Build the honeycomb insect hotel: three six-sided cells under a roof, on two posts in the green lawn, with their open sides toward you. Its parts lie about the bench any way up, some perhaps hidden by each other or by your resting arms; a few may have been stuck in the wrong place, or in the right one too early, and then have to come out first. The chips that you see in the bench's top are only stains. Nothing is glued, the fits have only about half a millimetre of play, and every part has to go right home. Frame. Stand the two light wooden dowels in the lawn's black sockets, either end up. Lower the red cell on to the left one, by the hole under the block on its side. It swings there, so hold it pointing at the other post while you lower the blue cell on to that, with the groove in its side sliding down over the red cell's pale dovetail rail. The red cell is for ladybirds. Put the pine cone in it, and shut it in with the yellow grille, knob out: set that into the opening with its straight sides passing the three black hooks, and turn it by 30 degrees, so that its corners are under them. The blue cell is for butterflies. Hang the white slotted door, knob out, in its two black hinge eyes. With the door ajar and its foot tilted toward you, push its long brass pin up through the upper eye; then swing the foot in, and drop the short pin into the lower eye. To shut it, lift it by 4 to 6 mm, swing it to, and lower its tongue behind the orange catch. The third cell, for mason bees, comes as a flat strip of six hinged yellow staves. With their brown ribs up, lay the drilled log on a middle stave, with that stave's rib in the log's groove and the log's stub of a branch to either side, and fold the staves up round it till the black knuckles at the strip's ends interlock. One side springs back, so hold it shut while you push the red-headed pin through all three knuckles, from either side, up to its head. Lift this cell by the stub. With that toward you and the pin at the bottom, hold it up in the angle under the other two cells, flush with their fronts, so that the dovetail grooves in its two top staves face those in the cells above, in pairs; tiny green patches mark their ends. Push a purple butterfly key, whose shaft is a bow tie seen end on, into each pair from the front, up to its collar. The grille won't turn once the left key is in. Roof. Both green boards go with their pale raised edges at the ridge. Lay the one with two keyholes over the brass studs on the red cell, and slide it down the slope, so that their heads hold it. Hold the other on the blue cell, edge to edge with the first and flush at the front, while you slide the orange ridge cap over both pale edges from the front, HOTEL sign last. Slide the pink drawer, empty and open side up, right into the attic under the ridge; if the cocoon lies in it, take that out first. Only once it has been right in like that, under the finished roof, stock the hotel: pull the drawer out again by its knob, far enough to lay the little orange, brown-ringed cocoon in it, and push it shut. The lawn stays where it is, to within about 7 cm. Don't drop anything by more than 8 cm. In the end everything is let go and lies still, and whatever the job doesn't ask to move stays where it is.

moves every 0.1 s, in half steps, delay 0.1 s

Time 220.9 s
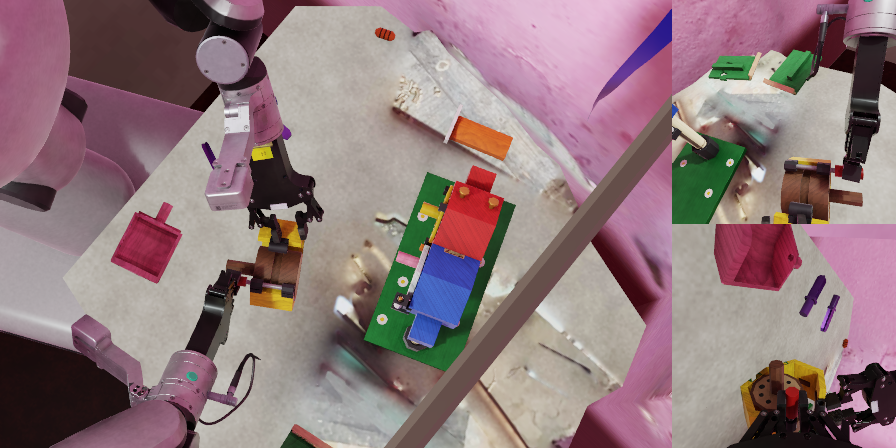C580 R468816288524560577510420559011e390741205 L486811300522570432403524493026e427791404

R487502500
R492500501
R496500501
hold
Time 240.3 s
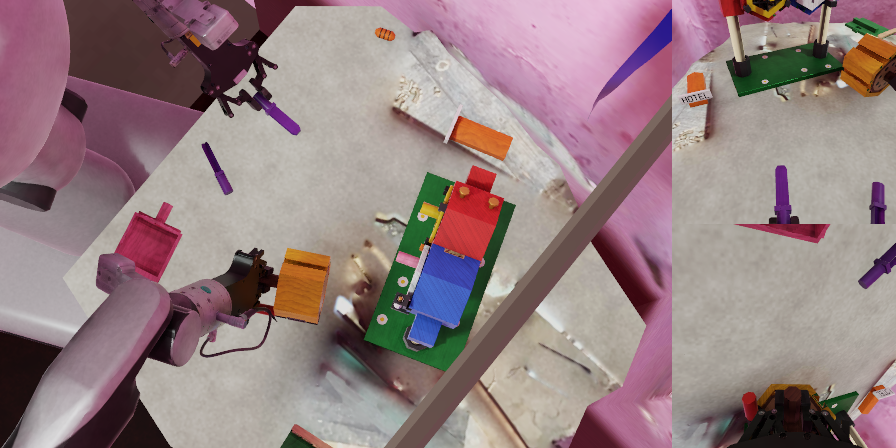C580 R478817289537587534517458589015e411730207 L475826346561561450434503425012e368762414

R534498513535506490490 L502492495
R535498515535506490490 L502492495
R534500513535504490490 L503494497
R535500515535504490490 L501496497
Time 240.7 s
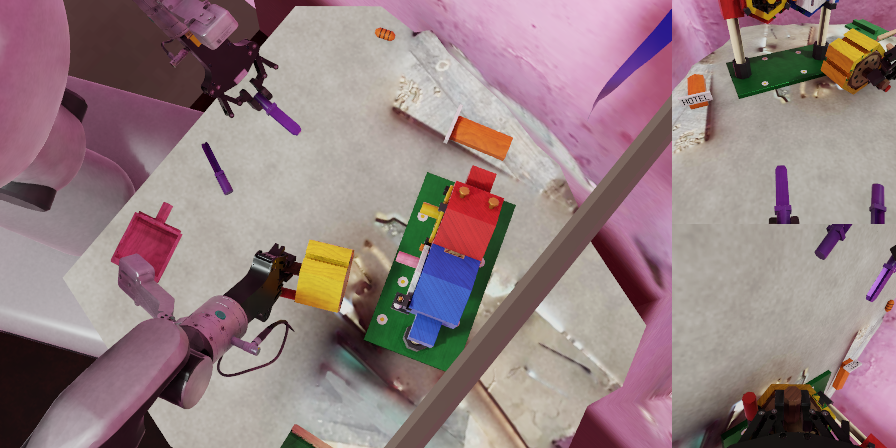C580 R485817293544572554516435574015e407733206 L476825346561561449434503425012e369762414

R535500515535506490490
R536500517535506490490
R534500518535504490490e508542512
R535500520535504490490e512546515
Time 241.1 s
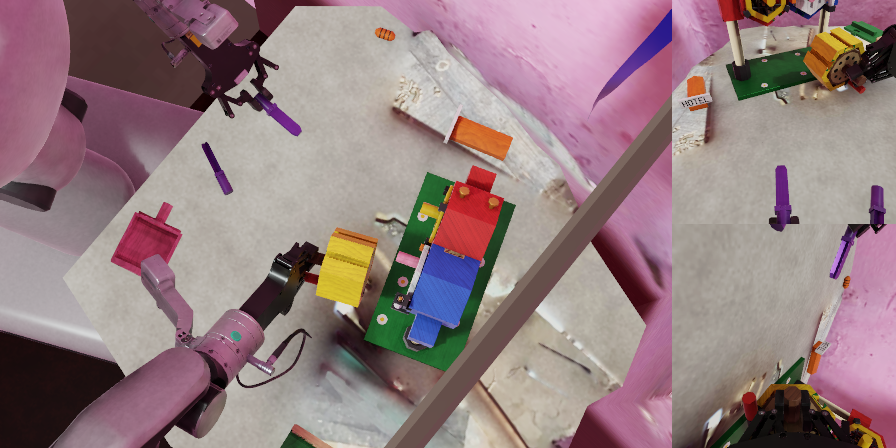C580 R493816296551552569512416554015e408739208 L476825346561561449434503425012e369762414

R533502520535504492490
R533500522537504491490
R533498522537504491490
R533500522535504492490
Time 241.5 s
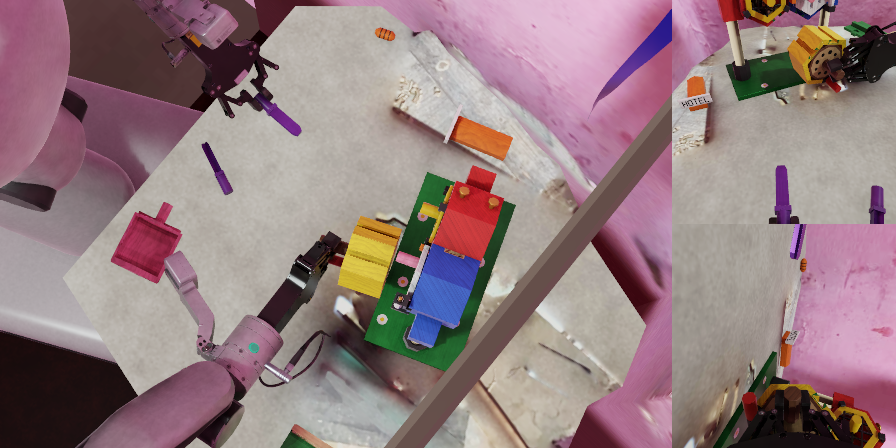C580 R500815300556527578507404529015e411748211 L476825346561561449434503425012e369762414

R535500520533504490490
R536500519531502491490
R538500512521502494490
R543496502513502495490
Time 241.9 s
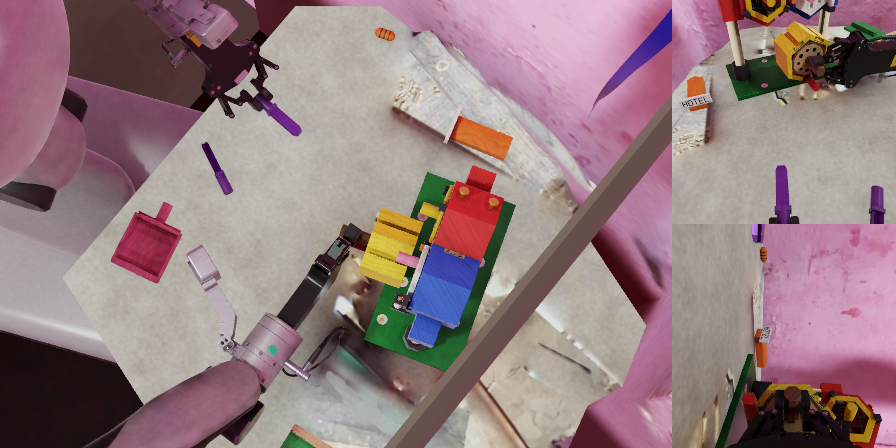C580 R506815303559506581501400506015e417757218 L476825346561561449434503425012e369762414

R542492493507502495490
R538494493
R531492493
R522488496
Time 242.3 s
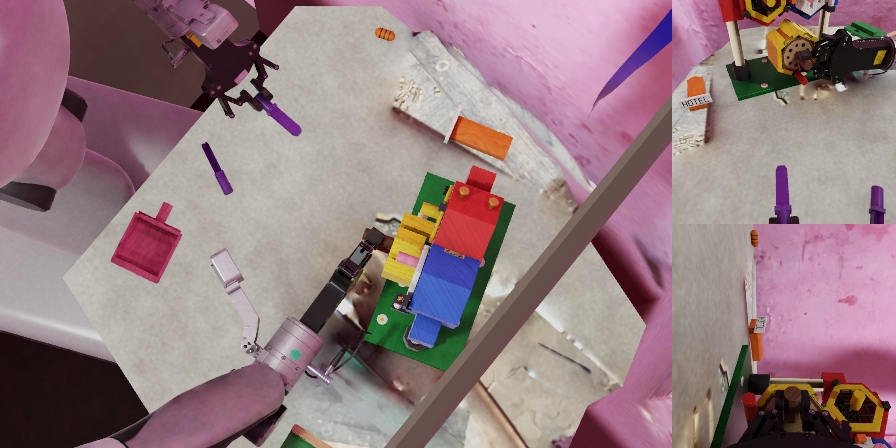C580 R513815301560502580501400502015e421760222 L476825346561561449434503425012e369762414

R520488497
R520490497
R520490497
R518490498
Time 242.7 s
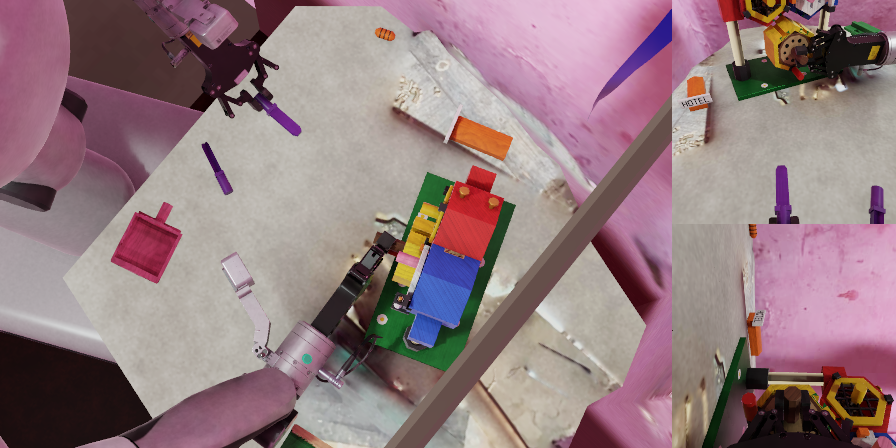C580 R516815300560502580500400502015e423760223 L476825346561561449434503425012e369762414

R520490497
R520488497
R516488498
R511490500
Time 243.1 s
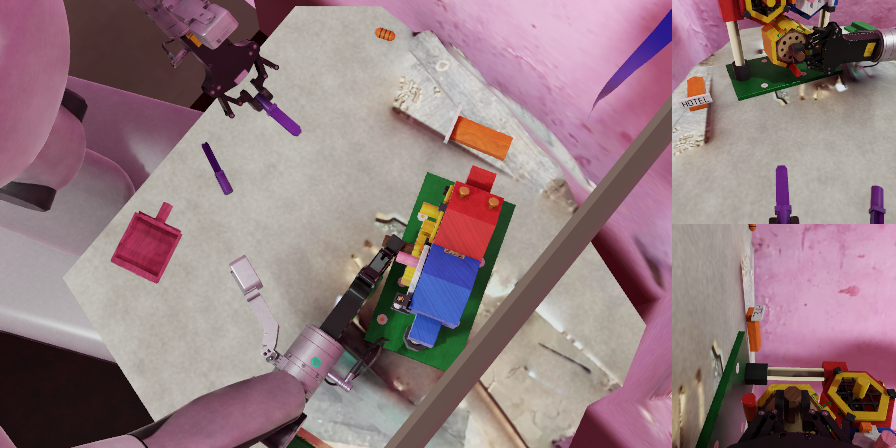C580 R519814299560502580500400502015e424760225 L476825346561561449434503425012e369762414

R507490502
R505490502
R505492502
R505492502
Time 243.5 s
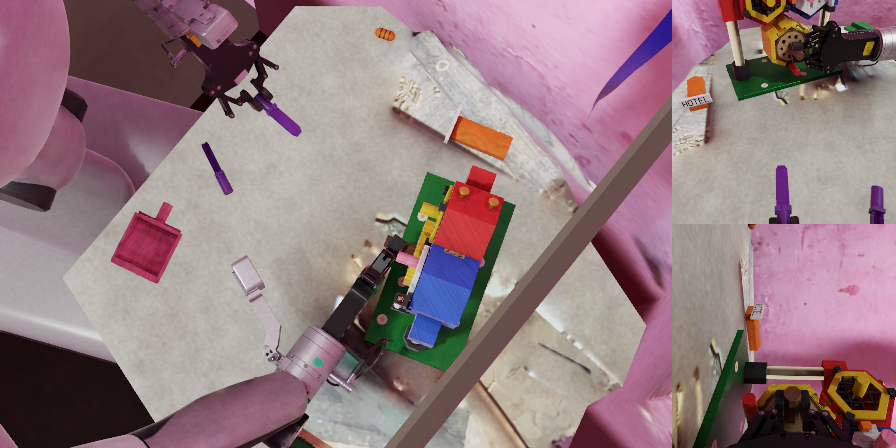C580 R519814299560502580500400502015e425760225 L476825346561561449434503425012e369762414

R504494501
R504496499
hold
hold
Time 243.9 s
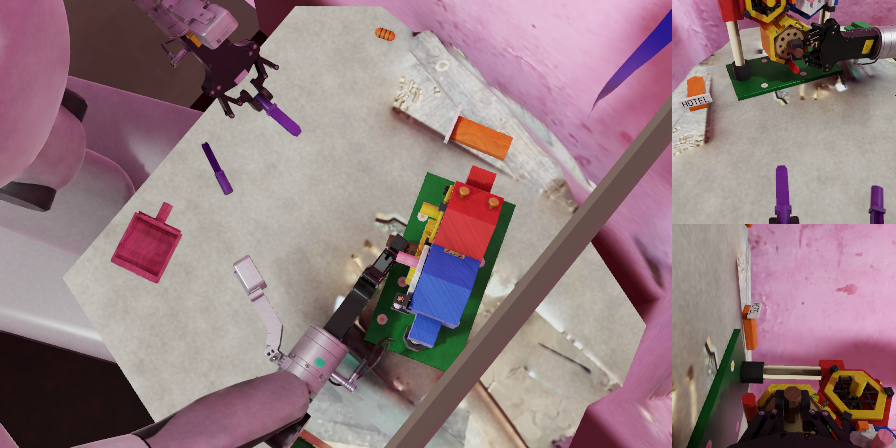C580 R520813299560501580499400502015e425760225 L476825346561561449434503425012e369762414

hold
R504496499
R505490496502498499490
R504490494
R505494496502500499490
hold
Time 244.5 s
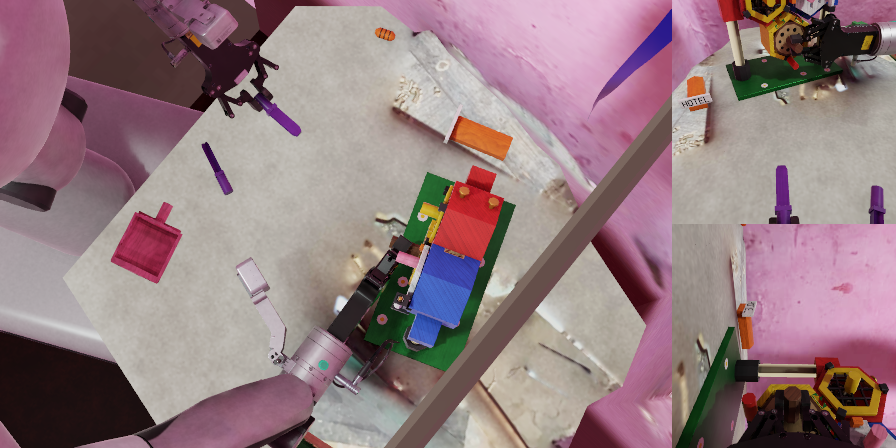C580 R521812298559500581499400501015e425759225 L476825346561561449434503425012e369762414

hold
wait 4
R503500497
R504500494
R507498495
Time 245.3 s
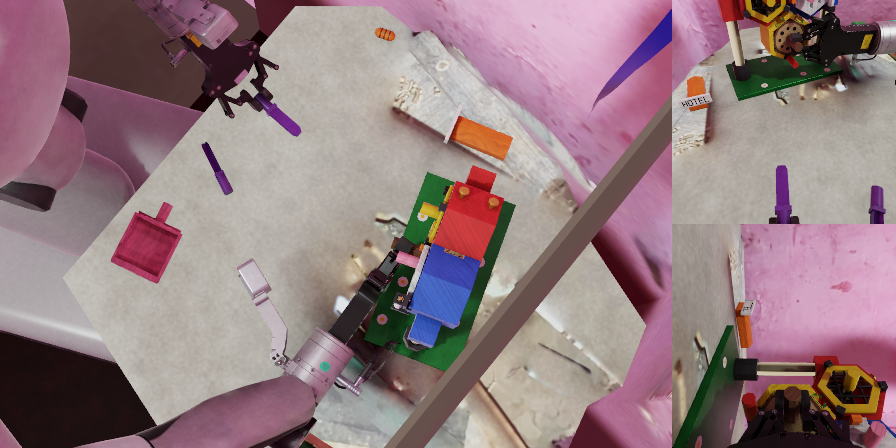C580 R521811298559500581499400500015e426760225 L476825346561561449434503425012e369762414

R509496497
R509496497
R509494497
R506496498
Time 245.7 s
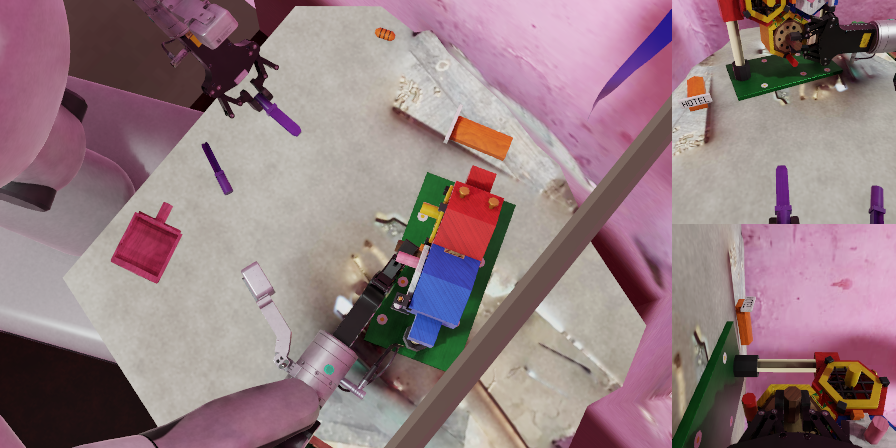C580 R522812297559500581499400500015e426760226 L476825346561561449434503425012e369762414

R504496501
R504496499
R504496499
R504498499
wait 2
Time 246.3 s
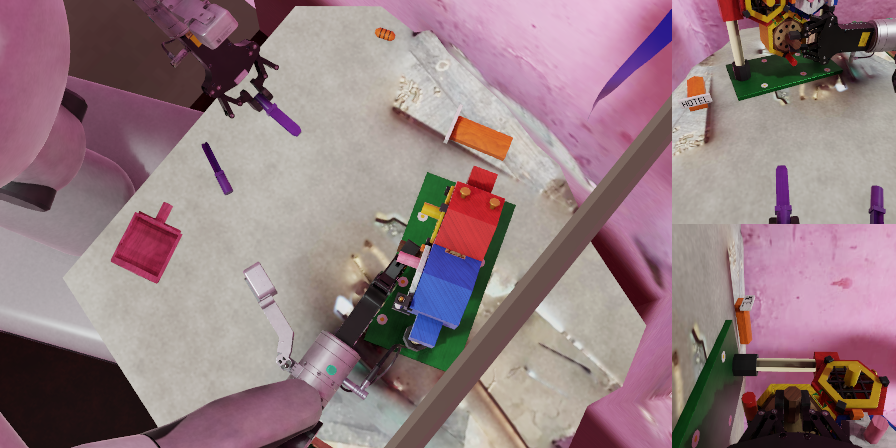C580 R523811297559500581499400500015e427760226 L476825346561561449434503425012e369762414

hold
R502496499 L510484486493494505490
R502496499499502498490 L520468472486490509490
L537460455480484509490
R500498500 L547466447476480509490
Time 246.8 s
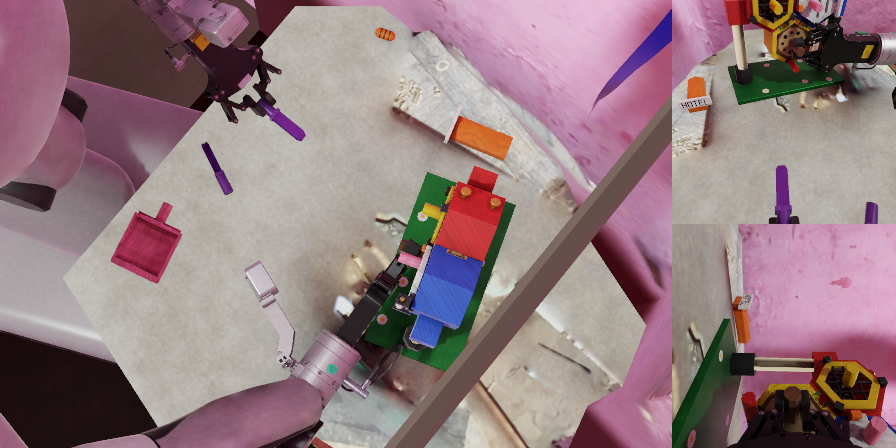C580 R523811297560499580498400500015e427759226 L478822342560561448438495422012e369765411

L534476465482488504490e522534479
L533480467485488505490e529534487
L537480455482486509490
L535478456483488506490
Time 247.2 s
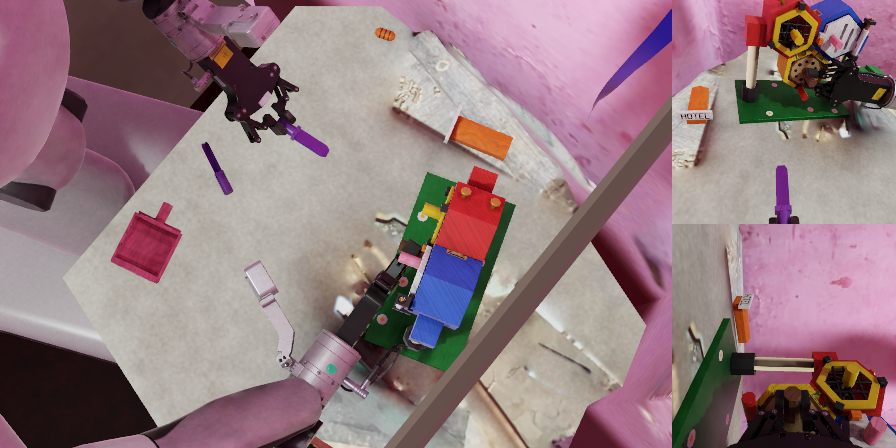C580 R523811297560499580498400501015e426759226 L485817334562557447448481417012e373773404

L538478457485488505490e534538465
Re500500500 L524486472491492503490e532528495
L528480467489494504490
Re500500500 L520490478493496505490e526522491
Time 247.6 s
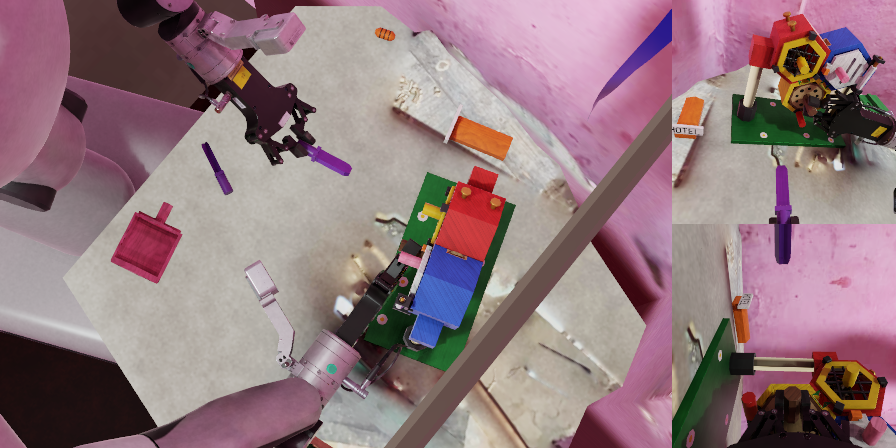C580 R523811297560499580498400500015e426759226 L491813327564555446455470416012e379779398

L528482471491494503490e531524485
Re500500500 L517492481494496502490e525516498
Re500500500 L509494488e519508510
L519492476496496501490
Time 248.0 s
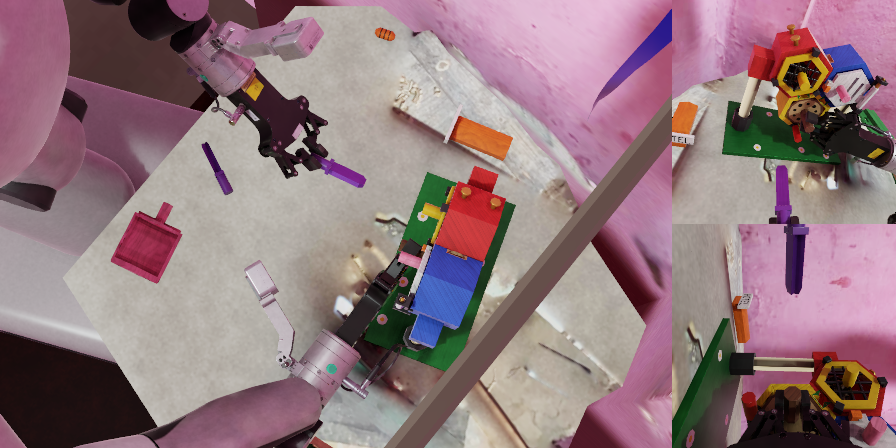C580 R523811297560499580498400500015e426759226 L494811323565554446459465416012e384783395

Re500500500 L519490476e528518490
L528478465491494503490
Re500500500 L520490478494496502490e530518489
Re500500500 L512490487e525510510
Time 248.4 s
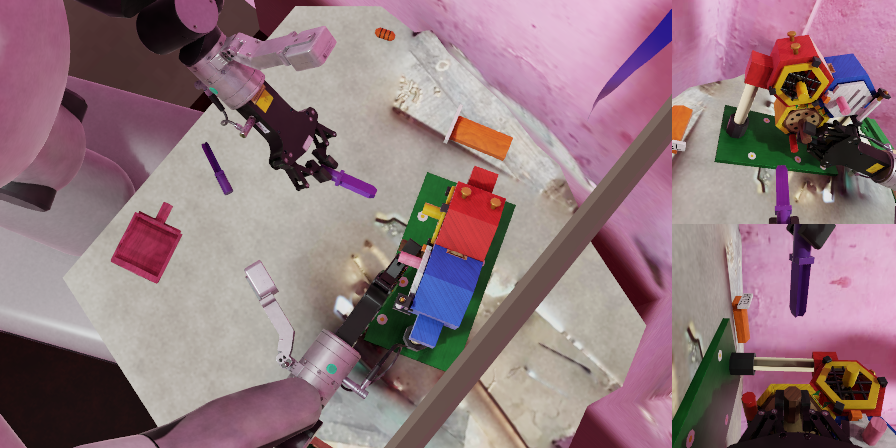C580 R523811297560499580498400500015e426759226 L498809318565553446463461416012e388786393

L520492478496498501490
Re500500500 L518490479e530514489
L525482470494496502490
L531486468497496503490
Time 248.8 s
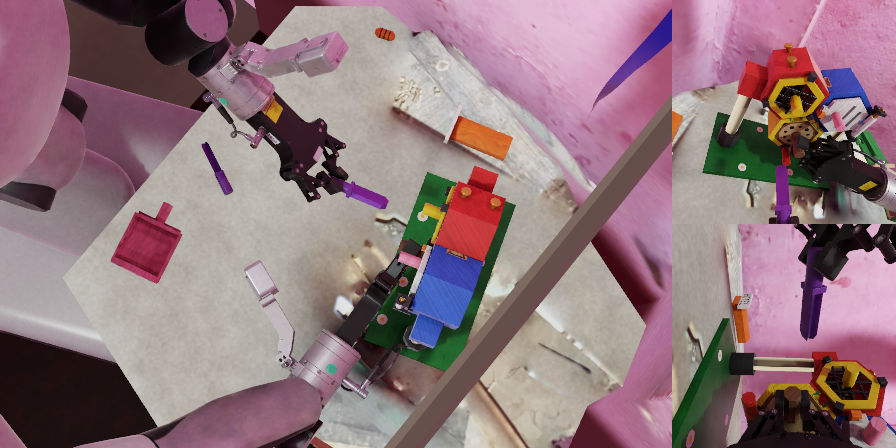C580 R523811297560499580498400500015e426759226 L501807314566552446465458417012e394789392

Re500500500 L522486473e540514494
L520488478496498499490e544514510
L522490479497498499490
L517490481
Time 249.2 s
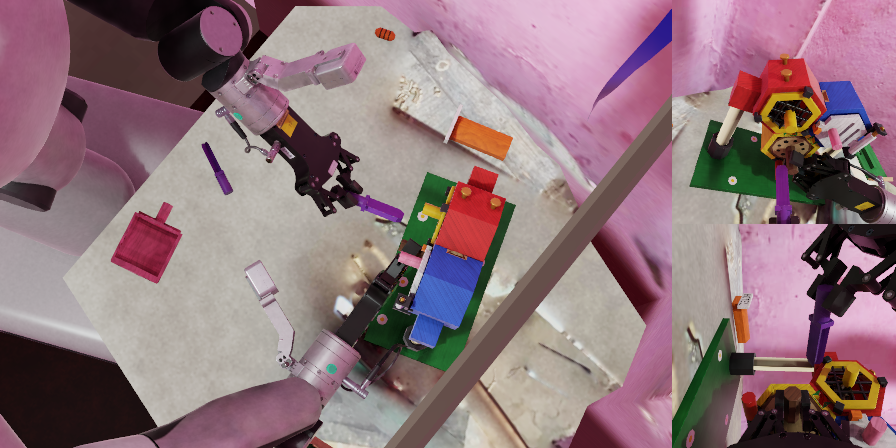C580 R523811297560499580498400500015e426759226 L506805309566552446467455417012e401791390

L514492485e536508506
L517496488e544508516
L520496491
L516496490
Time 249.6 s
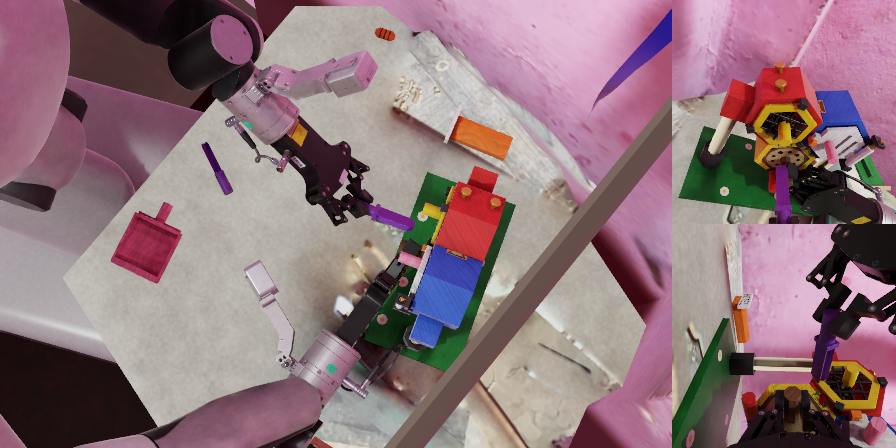C580 R523811297560499580498400500015e426759226 L509804307566551446468454417012e407793390

L514496491498500501490
L513496489e534504513
L514496491e541504519
L511498496
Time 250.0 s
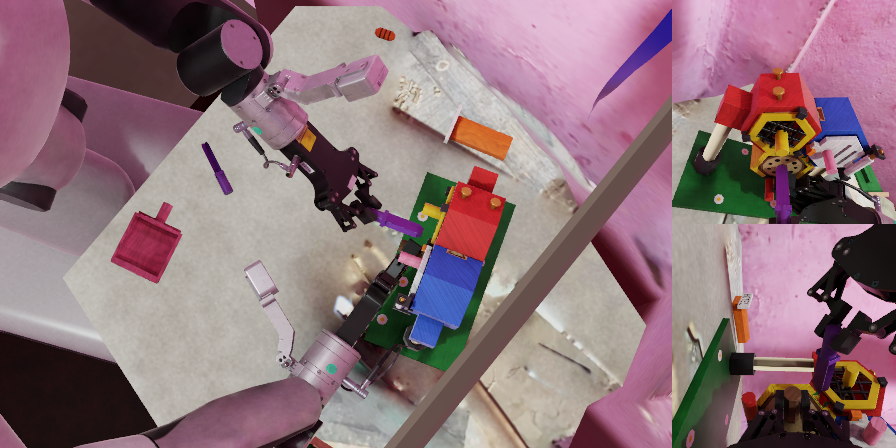C580 R523811297560499580498400500015e426759226 L511803305566551445469452418012e411793390

L506498498
hold
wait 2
L506500498498498501490
L511498496
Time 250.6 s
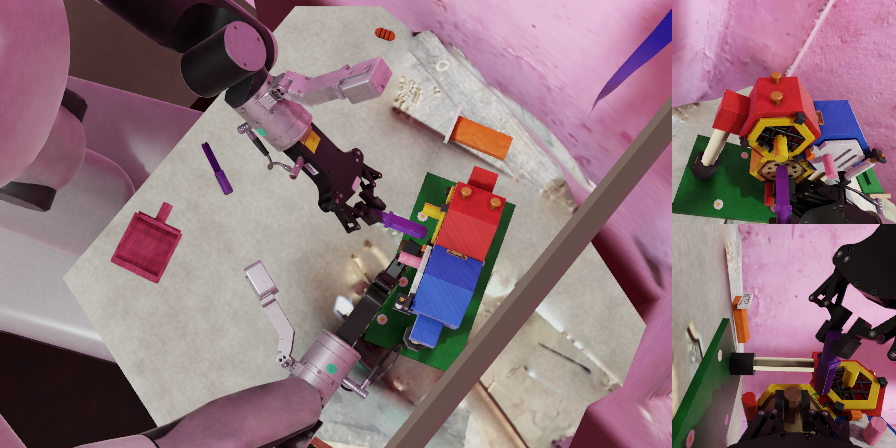C580 R523811297560499580498400500015e426759226 L512803304566551445468453418012e414794391

L512496498496498499490
L512494498494498500490e521500518
L506500500e525500523
L505500502
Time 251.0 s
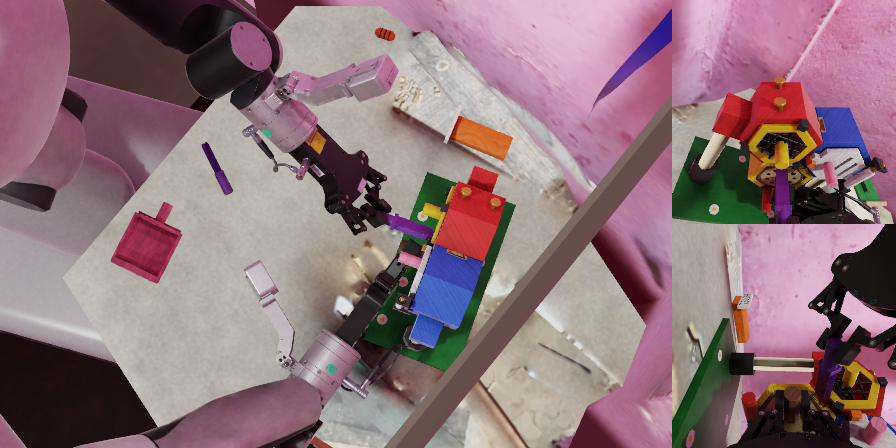C580 R523811297560499580498400500015e426759226 L514802304567549444470450419012e416794392

hold
hold
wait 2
L505500496
L507500495499502498490
